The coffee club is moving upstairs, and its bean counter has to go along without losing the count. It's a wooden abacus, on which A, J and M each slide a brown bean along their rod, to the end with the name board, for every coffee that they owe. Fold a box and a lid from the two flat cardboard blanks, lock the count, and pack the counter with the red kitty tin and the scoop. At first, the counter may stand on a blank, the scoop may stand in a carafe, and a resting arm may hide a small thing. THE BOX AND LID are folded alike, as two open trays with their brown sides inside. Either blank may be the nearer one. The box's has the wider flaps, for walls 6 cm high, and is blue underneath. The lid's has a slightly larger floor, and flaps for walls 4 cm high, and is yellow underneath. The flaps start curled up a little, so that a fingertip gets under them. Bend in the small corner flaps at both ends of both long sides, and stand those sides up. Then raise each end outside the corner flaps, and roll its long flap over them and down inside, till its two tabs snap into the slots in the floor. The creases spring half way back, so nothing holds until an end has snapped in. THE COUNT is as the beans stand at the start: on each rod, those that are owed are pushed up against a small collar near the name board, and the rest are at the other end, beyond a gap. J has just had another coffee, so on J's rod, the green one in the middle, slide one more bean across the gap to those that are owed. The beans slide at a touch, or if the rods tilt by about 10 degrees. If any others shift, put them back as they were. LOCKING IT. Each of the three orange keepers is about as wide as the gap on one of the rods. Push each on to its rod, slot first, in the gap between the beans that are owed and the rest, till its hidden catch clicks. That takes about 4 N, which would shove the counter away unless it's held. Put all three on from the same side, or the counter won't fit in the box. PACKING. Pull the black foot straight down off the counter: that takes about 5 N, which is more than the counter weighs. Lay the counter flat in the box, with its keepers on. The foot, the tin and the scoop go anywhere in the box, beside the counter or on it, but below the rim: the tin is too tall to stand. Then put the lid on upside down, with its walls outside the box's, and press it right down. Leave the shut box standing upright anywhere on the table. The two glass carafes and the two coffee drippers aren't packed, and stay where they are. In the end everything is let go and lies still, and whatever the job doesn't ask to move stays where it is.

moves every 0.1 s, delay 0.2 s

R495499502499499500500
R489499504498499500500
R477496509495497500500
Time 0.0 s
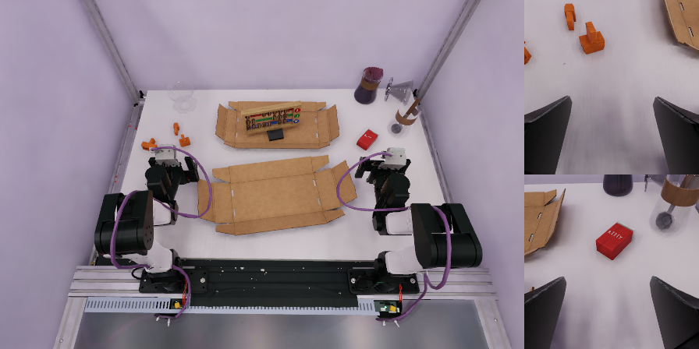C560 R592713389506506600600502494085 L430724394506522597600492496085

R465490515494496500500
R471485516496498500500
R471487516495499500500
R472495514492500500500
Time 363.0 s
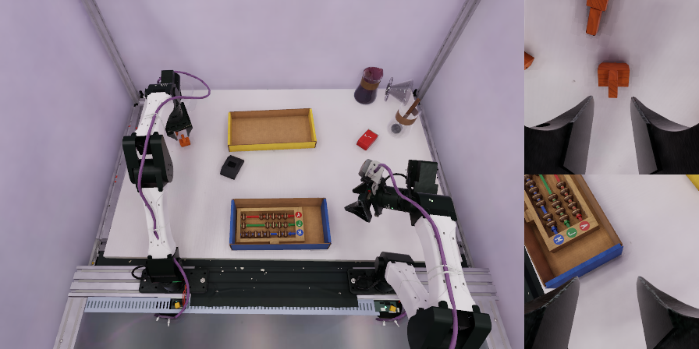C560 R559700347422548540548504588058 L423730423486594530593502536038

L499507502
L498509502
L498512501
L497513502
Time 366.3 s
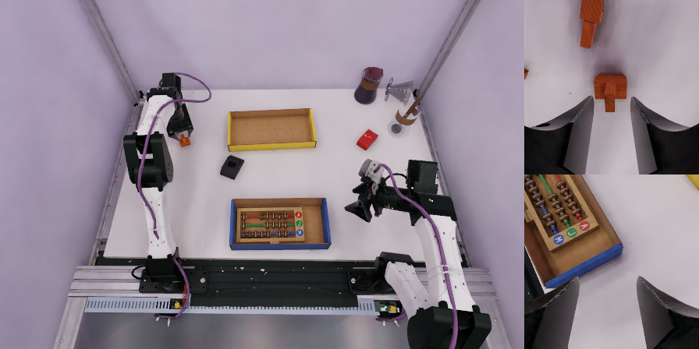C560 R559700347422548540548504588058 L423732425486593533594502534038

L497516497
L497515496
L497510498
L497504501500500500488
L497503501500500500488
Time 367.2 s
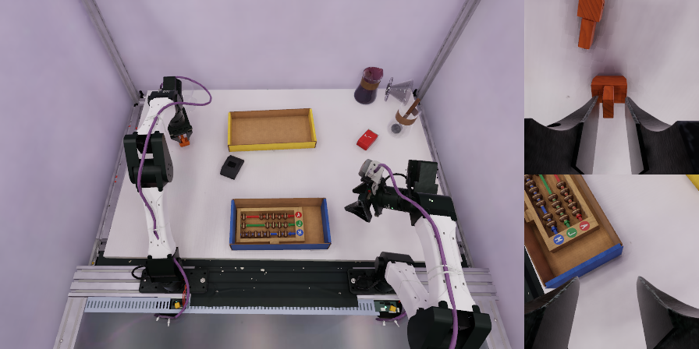C560 R559700347422548540548504588058 L423735424487594532594502534026

L498503499499500500487
L498503499499500500487
L498503499499500500490
L498503499
L498503499
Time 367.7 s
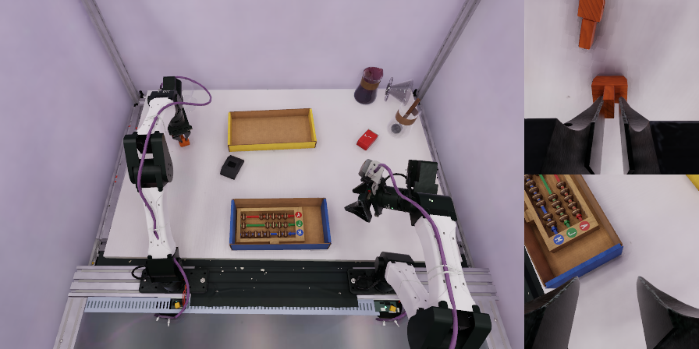C560 R559700347422548540548504588058 L423735424487594532594502534014

L498503499
L498503499499500500487
L499503500499500500487
L499503500499499500492
L499503500499499500492
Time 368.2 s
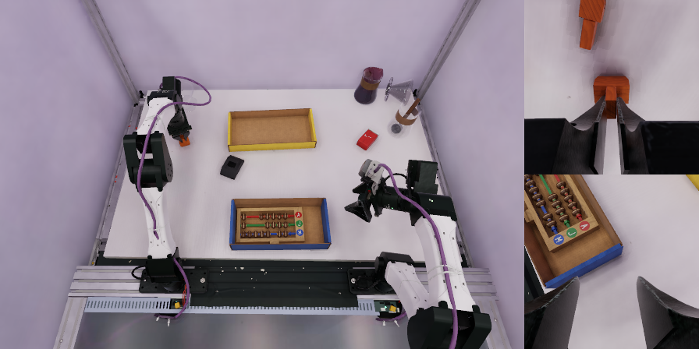C560 R559700347422548540548504588058 L423735424487594532594501534009

L499503500499499500492
L502487497499500500492
L505471495499502500492
L508457492
L512446490500503500492
L521451479500505500492
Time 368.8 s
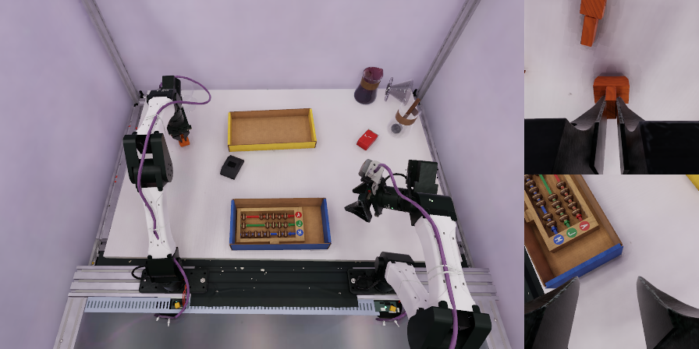C560 R559700347422548540548504588058 L423732424487594531594502534009

L530456469500506500492
L531462468501506500492
L535465466503507500492
L535470468504506500492
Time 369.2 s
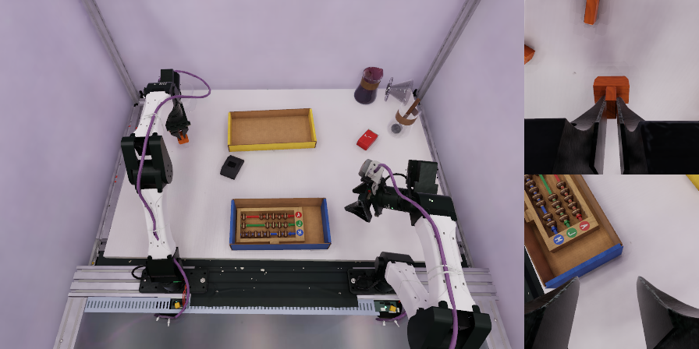C560 R559700347422548540548504588058 L427725418488595529595503531010

L536477464503505500492
L528479478505504500492
L529479479506503500492
L528479478507502500492
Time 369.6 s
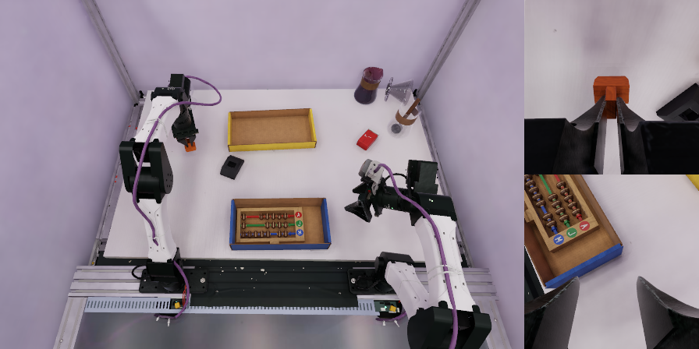C560 R559700347422548540548504588058 L436721407490596527597503524010

L532480470506502500492
L526479478507502501492
L528478479507502501492
L527480477507501501492
